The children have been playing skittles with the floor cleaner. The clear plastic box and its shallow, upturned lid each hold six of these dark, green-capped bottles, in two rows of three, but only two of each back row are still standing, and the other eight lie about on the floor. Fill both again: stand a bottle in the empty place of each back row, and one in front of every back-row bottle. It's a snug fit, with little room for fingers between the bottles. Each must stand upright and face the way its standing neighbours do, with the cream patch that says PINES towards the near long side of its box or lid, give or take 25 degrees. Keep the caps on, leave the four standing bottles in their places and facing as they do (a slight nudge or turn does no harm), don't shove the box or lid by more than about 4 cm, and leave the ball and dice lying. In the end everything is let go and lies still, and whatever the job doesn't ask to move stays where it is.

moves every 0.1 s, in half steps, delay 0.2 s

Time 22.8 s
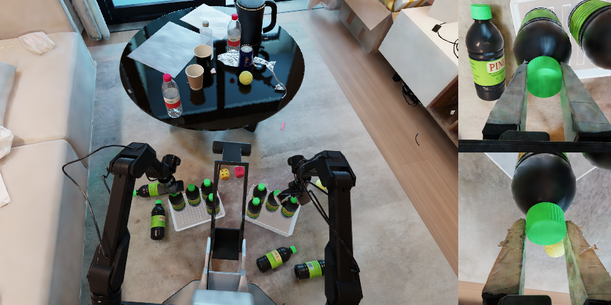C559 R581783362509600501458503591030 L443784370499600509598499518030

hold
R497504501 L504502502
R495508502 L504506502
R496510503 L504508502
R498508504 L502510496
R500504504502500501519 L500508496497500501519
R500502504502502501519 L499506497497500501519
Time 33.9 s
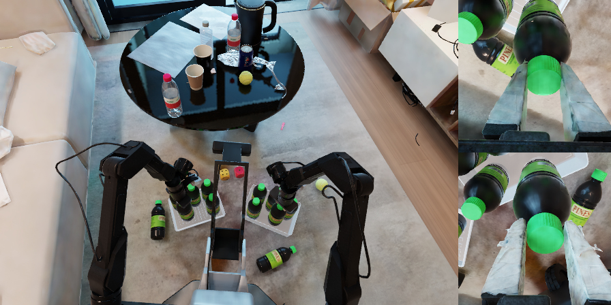C559 R557760347508600504562498422030 L457769353501600500566499425030

R486552520503512499490 L549516514499558502490
R495566511 L545522514499554502490
R502574505 L529542504499534502490
R502574501 L517560497499516502490
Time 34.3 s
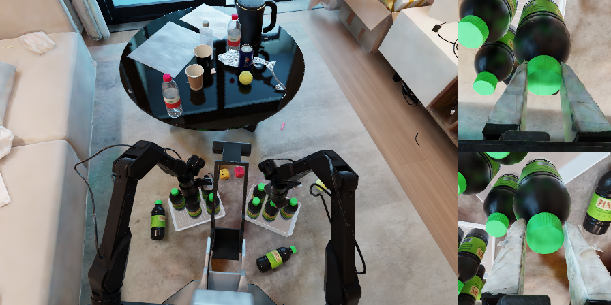C559 R553768351509600503550498413030 L465772357500600500528500404030

R501558503 L503560490496508503490
R497542505 L498550490
R496520512 L498526495
R495504513 L505510498
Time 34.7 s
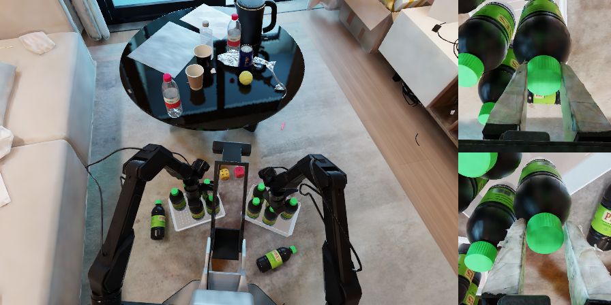C559 R554782350510599502550497413030 L467781357499600499516499401030

R495494515 L508502497
R495494515 L506502496
R495494515 L506502496
R495494515 L506502496
R495494511 L506502496
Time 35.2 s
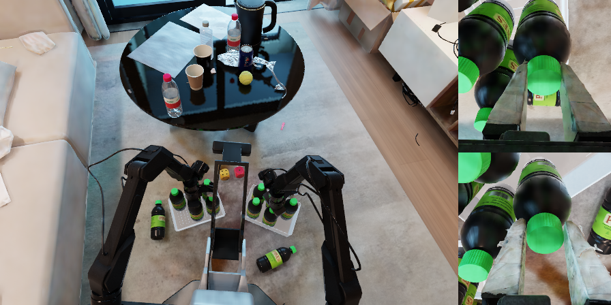C559 R554784350510599502550497413030 L467783357499600499516499401030

R495496506 L505502496
R496496503 L504500497
hold
hold
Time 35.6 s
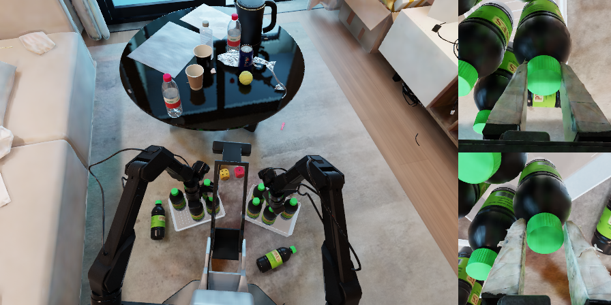C559 R554784351510599504549499413030 L467783357499600498516499401030

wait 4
R499504502 L500504504
R499510502 L501508507
R499512502 L499510506
R500512500 L496512503
R503508499500500500519 L496508500499500502519
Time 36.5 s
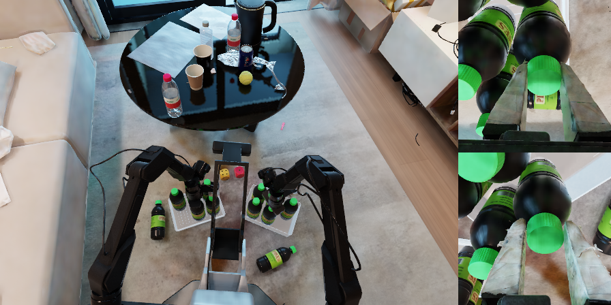C559 R553784352509599504550499413030 L468784358499600499516499401030

R504504502500500500519 L497504501500500500519
R504504500500502500513 L496504498500500500513
R504510493 L495508493
R505510491 L496508491
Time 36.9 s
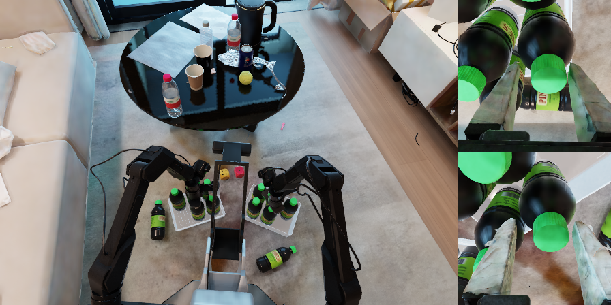C559 R553784353509599506550501413048 L468784359500600500516500401047

R502508492 L495508493
R501506494 L495508493
R502490496 L496490494
R501476498 L497474496
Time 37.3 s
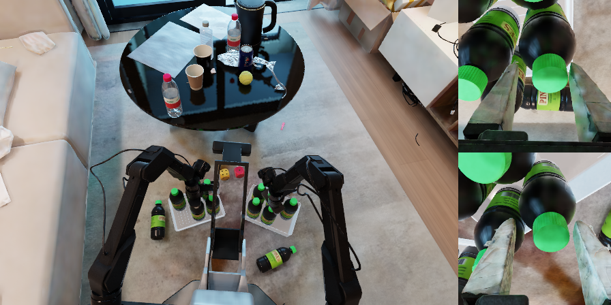C559 R553784353509599506550500413048 L468784359500600500516500401048

R505458498 L490464497499494502500
R509448496502502501500 L486458497500488500500
R536464482506512501500 L453484487500466500500
R561484468509518500500 L426508478500444500500
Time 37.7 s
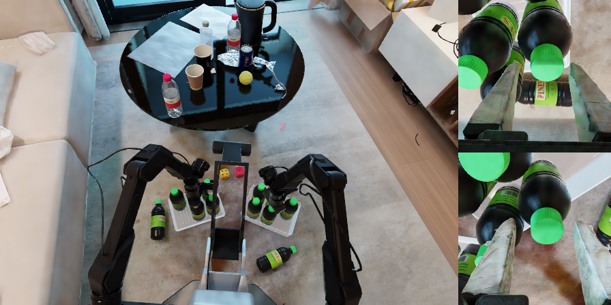C559 R554780352509599505548500412048 L467780359499600500519500402048

R575524441506516496500 L388534481499426502500
R573552423506512496500 L372546487499418502500
R562574404502506496500 L361556508498418504500
R554584398498500495500 L365558523498420504500
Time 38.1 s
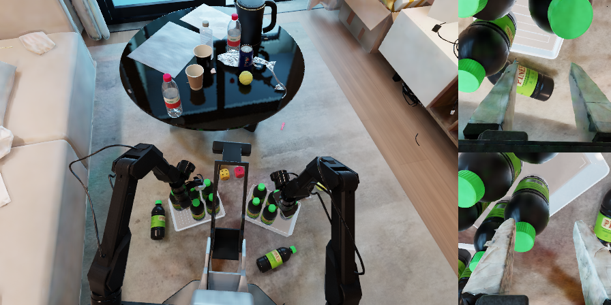C559 R564779347509599512539508408048 L453782356502600500558499419048

R545588395498498495500 L375566547501420503500
R541588393500498496500 L383574553499422502500
R535580401497496496500 L407578560498426504500
R531572408496496495500 L427582559497428505500
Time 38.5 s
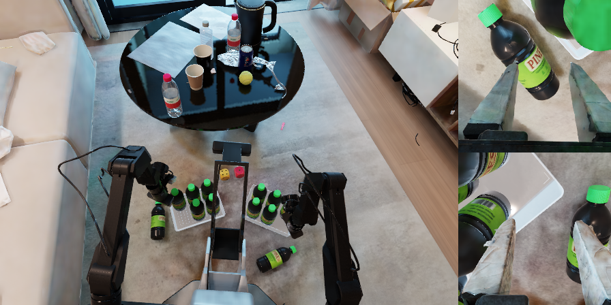C559 R573795330511598516538511408048 L430793362503600500593497464048

R520550434 L459564546500450504500
R513534453 L478544529499470502500
R506514480 L490520511497486501500
R504504493 L493506510
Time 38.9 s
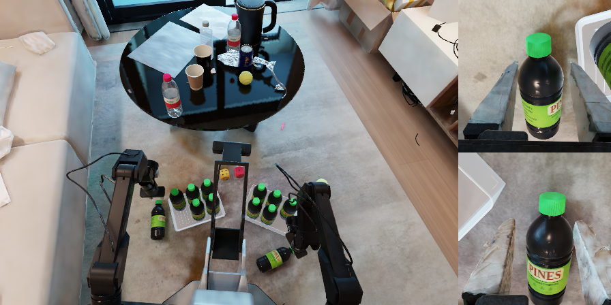C559 R578807315513598515540509409048 L418807372500600500600500507048

hold
hold
hold
hold
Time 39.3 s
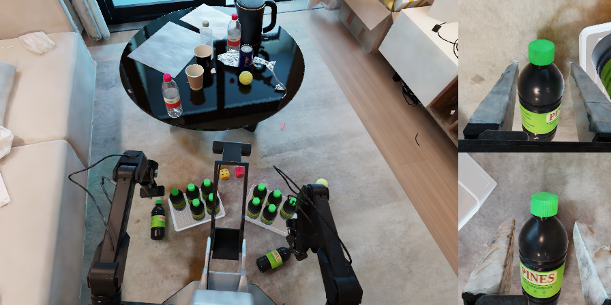C559 R579808314513598515540508409048 L417808373500600500599500510048

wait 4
R502514501499498502495 L501514498500500500495
R504528505498498504495 L501530498500498500495
R510560507499500502494 L498562495500498500494
R512582508497500501500 L499586493
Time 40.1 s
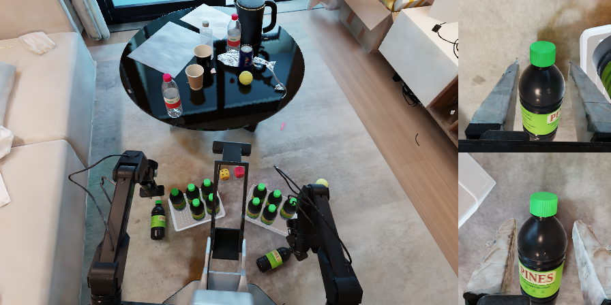C559 R579809314512598514541508409046 L417809373500600500599500511045

R509572505 L500576491
R508550506 L501554494
R502524505500500500495 L502526501502500501495
R501510503500502500495 L504506506502500501495
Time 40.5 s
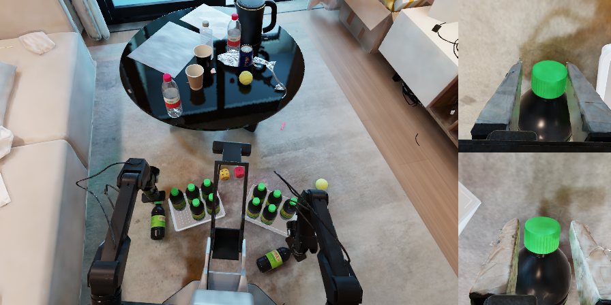C559 R581822315511599513541507409041 L416823372500600499599500512040

R498504499500500500491 L504500502500500500491
R500502500500500500491 L503500504502500501491
R500502500500500500491 L502500501502500501491
R500502500500500500491 L503500499500500500491
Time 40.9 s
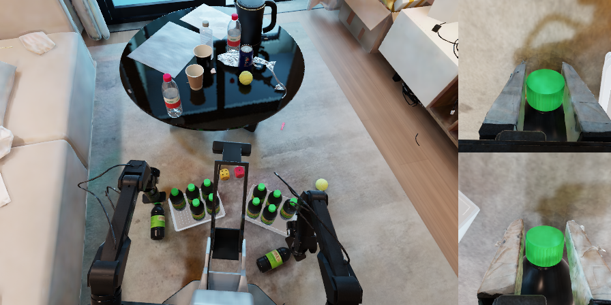C559 R581824315511599513541508409032 L416825372500600500599500512032

R500502500500500500495 L502500501500500500495
R500500500500500500495 L502500501500500500495
R500484500499500502495 L503484499500500500495
R501468498499500502506 L503468499500500500506
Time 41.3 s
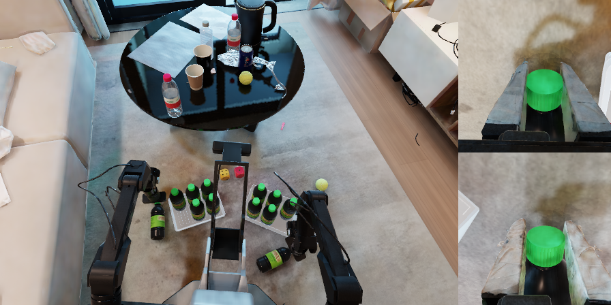C559 R581824315511599513541508409030 L416825372500600500599500512030

R500426496495500504500 L504424502498502499500
R499394493493500510500 L501390503496502500500
R486370493486500518500 L500362496492500498500
R476360490482500522500 L502354487492500498500
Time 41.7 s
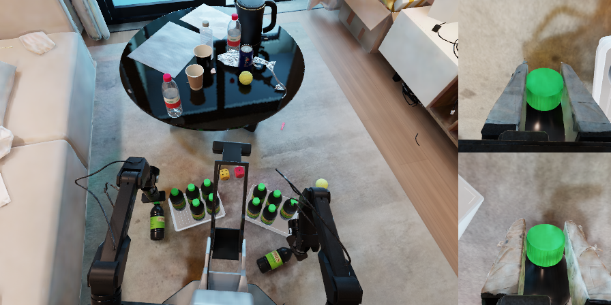C559 R580816314508599510541506409031 L417817370500600497599500512031

R446378484483500520500 L505372455492500498500
R420402477486500518500 L507396425494500499500
R398440466493498514500 L510438402
R400464458496496507500 L510466397
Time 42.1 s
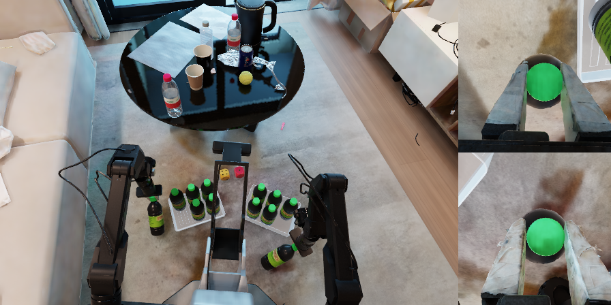C559 R574793311495600499539501408031 L418793364501600492599500512030

R429458468500496504500 L509460426
R450442475499496506500 L507442447
R480412490 L503412486
R490390497 L503386508
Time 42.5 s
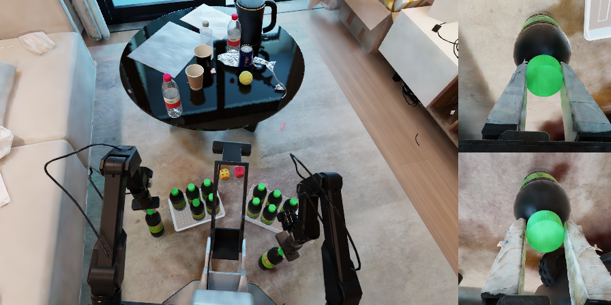C559 R558784305491600496539500408031 L419785346501599488599500512030

R492408503 L500404509
R491436504502498505500 L499432506
R495468502 L497468501
R497486501 L498486499
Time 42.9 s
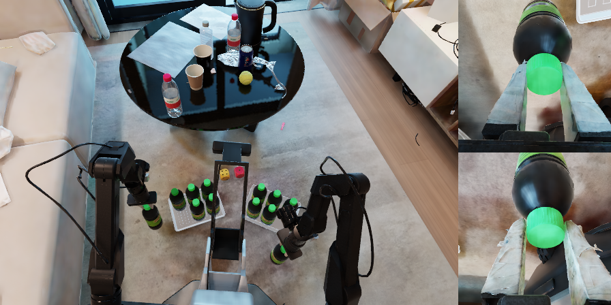C559 R557768304491599495540499408030 L420768347501599490599500512030

R498494504 L499494502
R496496503 L499494502
R496496503 L499494502
R496496503 L499494502
R497496501 L500494500
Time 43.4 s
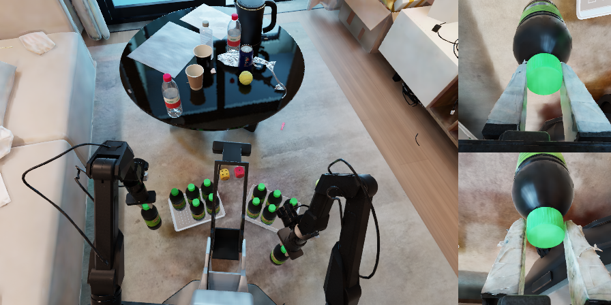C559 R557765303491599494540499409030 L420766346501599489599501512030

L500494500
hold
hold
hold
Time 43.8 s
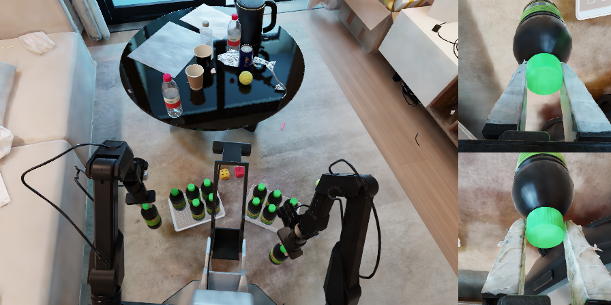C559 R556765304490599495540499409030 L420765346501599490599500512030

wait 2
R505498516502488501490 L508502502501508498490
R511496530502476501490 L514502503501514498490
R525490571503454499490 L533506506502532496490
R536486601504434497490 L550510508504546493490
R545482628505428498490 L568516512507558490490
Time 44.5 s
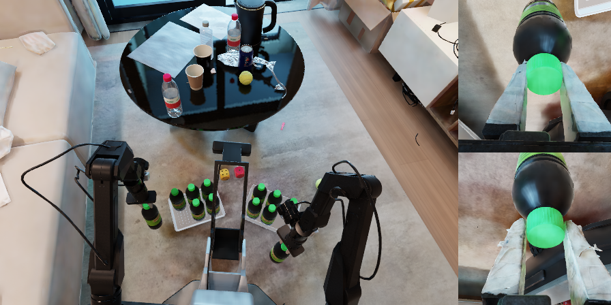C559 R558764307491599493555499417030 L421765346501599489600500504030

R546480638507426499490 L578516515511566492490
R544480626505434498490 L579516516511564492490
R540482610505442496490 L579516516511562492490
R530508574502460496490 L576520514512556495490
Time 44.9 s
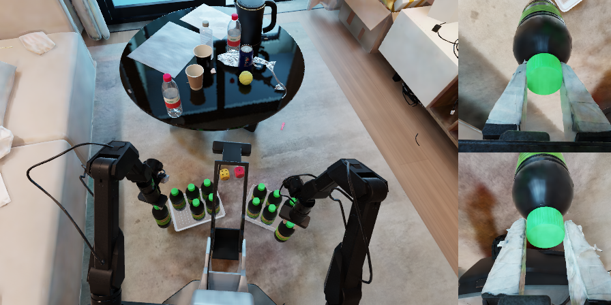C559 R565761329495600491591501459030 L432767347501600493592496462030

R518530548501478498490 L571520514511552496490
R510558516498490499490 L561530513508540497490
R504574500 L550538512508530497490
R504580493 L525552508505516498490
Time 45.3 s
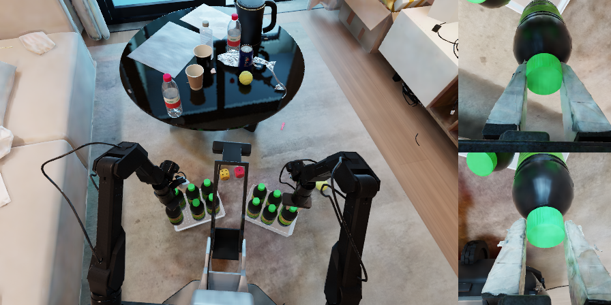C559 R570763342499600493599500485030 L445771349502600498570497429030

R505580491 L508558502
R505566491 L499550502
R505552496 L498536504
R504526500 L504518506
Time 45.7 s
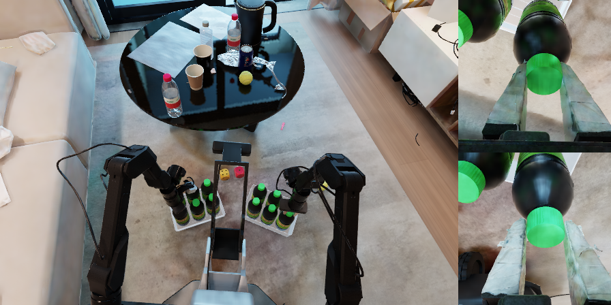C559 R569778342499600492599500486030 L449780350503600500562498422030

R505510503 L504506509
R504500505 L505500507
R504500505 L505500507
R504500505 L505500507
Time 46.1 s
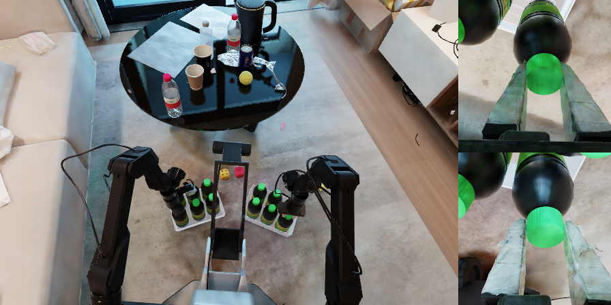C559 R569783341499600491599500486030 L448784350502600500562498422030

R504500505 L505500507
R504500502 L504500506
L503500504
hold
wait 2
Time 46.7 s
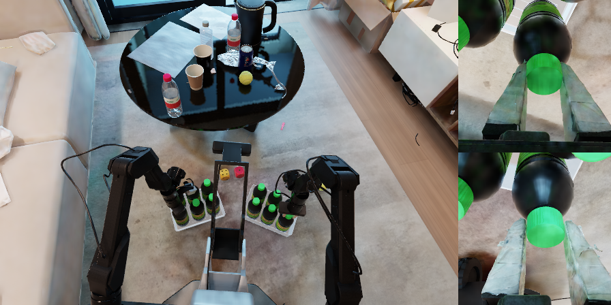C559 R570783341499600492599500485030 L449784351502600501563499422030

hold
R500502500 L502504501
R500506500 L505508503
R500508500 L504510502
R501510498 L502508501
R499508497498500499519 L500504500500500500519
R499504497498500499519 L499502502500500500519
R500502500500500500513 L498502499500498500513
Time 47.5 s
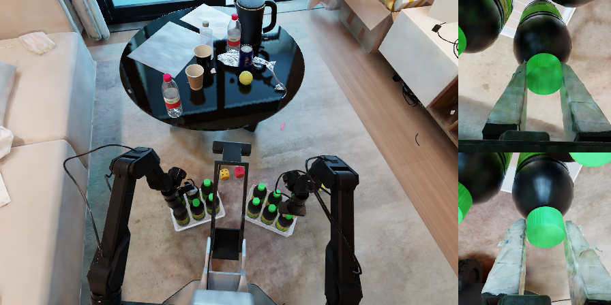C559 R570784342499600492599500485033 L449785351503600501562499422032

R500506496 L496506494
R499506493 L496506494
R498506495 L497504496
R499504497 L497502496
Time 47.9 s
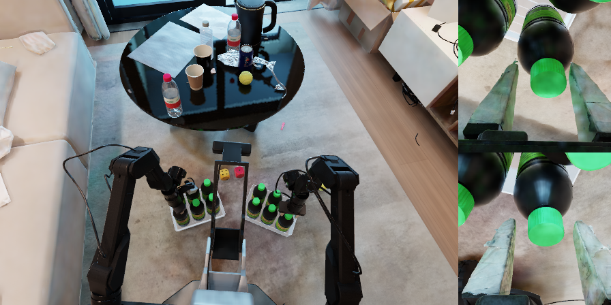C559 R570783342499600493599500485048 L450785352504600502563499422048

R501488498 L497486496
R500470500 L499472497
R499450493 L488450496
R496436487503500499500 L479434496501500503500
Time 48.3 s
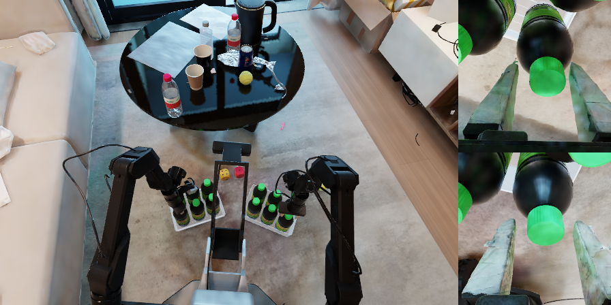C559 R570783342499600492599500485048 L449784352504600502563499422048

R492434444507500499523 L442432486500500504524
R486438412511500501523 L411436477498500504524
R486446387506498501540 L390444469496498507540
R485452389504498500530 L391448472498498508529
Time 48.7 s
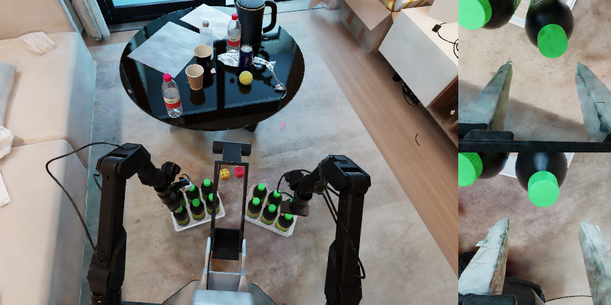C559 R569770333500600497599500484070 L440771349503600501562499422071

R487464419504498500517 L421464478500498504515
R491476448 L445476485
R496488478 L472488493
R496494494 L487496495
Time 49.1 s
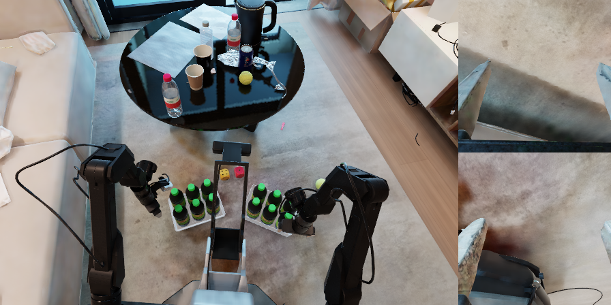C559 R567764318500600499599499485099 L426763346501600502563501422099

L498500495
L498500495
L497500496
hold
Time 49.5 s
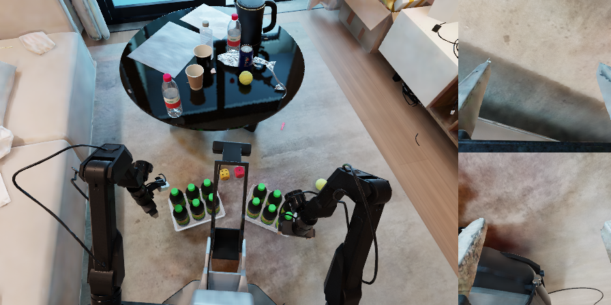C559 R567763316500600499599500485100 L424763345500600501563501422099

hold
hold
hold
hold
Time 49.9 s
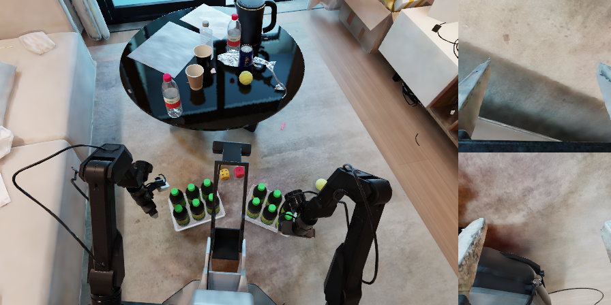C559 R567763316500600500599500485100 L423763345500600501563501422099

hold
hold
hold
hold
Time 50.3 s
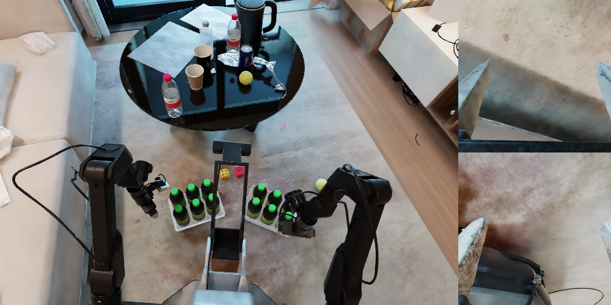C559 R567763316500600500599500485100 L423763345500600501563501422099

hold
hold
hold
hold
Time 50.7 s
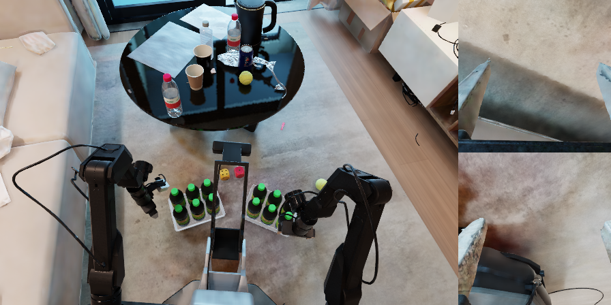C559 R567763316500600500599500485100 L423763345500600501563501422099

done
